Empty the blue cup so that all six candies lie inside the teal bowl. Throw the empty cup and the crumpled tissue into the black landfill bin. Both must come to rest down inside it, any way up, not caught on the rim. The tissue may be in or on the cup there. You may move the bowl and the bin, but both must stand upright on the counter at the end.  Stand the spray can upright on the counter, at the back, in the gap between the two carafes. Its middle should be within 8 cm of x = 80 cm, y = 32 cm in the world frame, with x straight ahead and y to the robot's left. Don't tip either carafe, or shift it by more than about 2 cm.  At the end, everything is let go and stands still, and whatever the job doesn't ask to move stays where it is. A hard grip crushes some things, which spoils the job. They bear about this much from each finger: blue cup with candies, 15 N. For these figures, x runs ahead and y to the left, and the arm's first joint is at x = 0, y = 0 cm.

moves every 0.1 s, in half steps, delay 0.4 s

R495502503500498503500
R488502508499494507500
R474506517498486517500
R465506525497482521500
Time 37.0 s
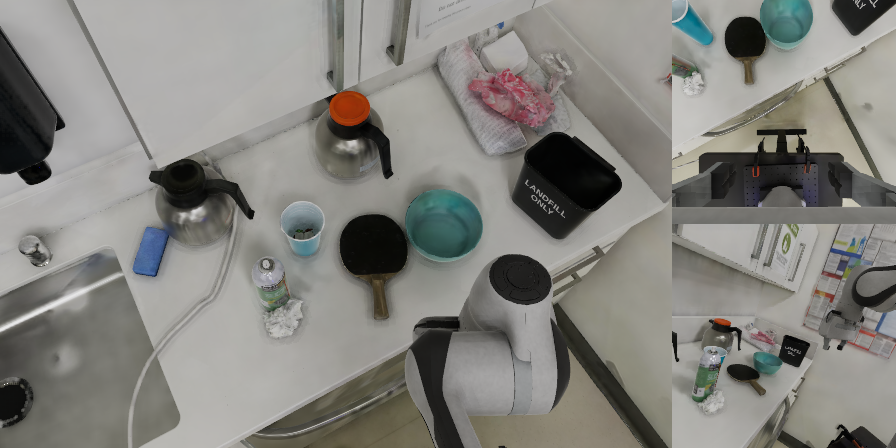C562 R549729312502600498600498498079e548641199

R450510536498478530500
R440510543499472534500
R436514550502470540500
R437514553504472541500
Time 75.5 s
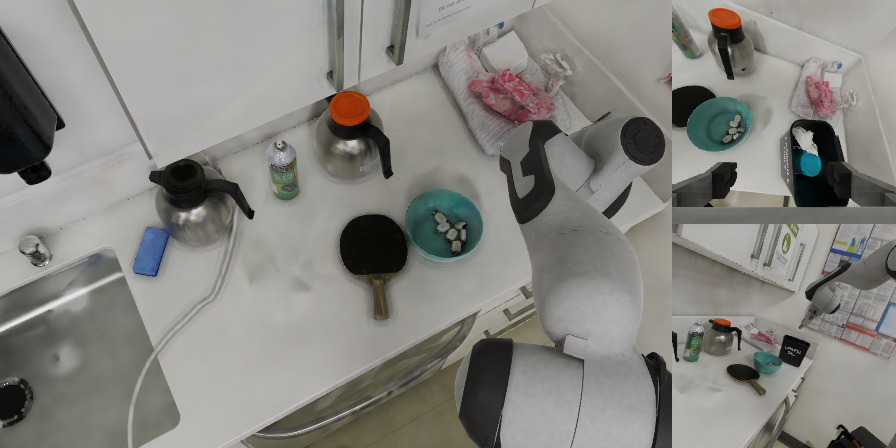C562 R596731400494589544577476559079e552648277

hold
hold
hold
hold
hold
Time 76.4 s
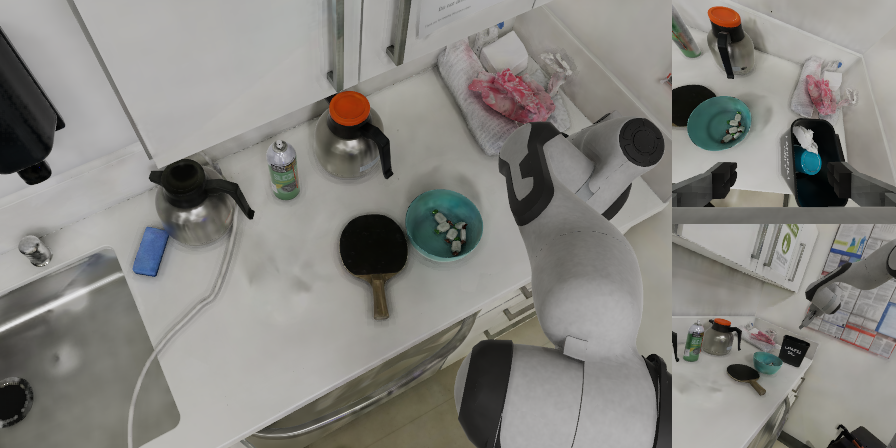C562 R596731399495590544578476558079e552648276

hold
hold
hold
hold
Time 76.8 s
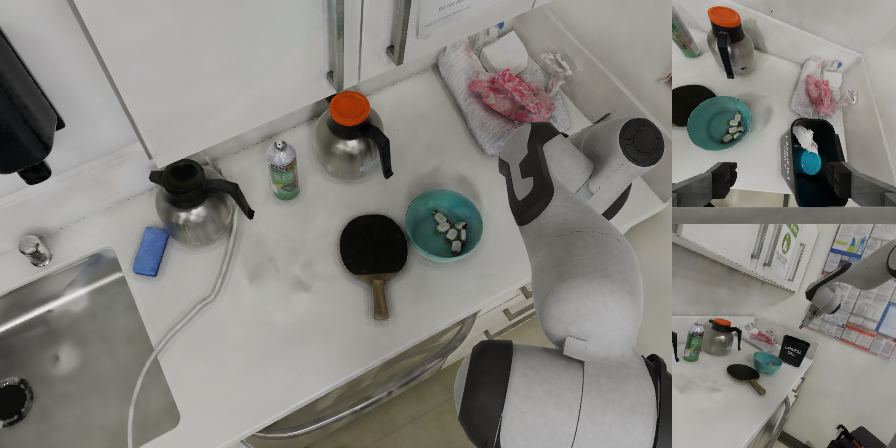C562 R596731399495590544578476558079e552648276

done
